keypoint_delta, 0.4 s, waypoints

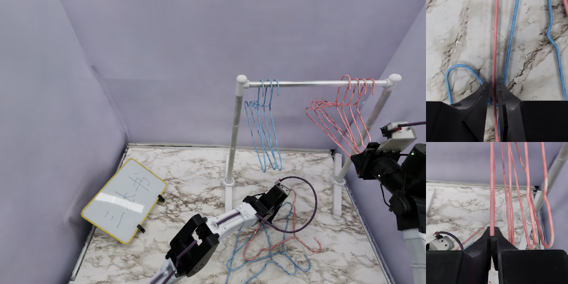R 427 490 416, 0 26 97, 100 -3 1, 4. L 233 871 419, 42 78 46, 75 -1 -67, 14. Camera 896, 1 72 69, 100 -1 0

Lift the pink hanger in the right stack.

R501530506502470506493470506 L502499500496498505503498499
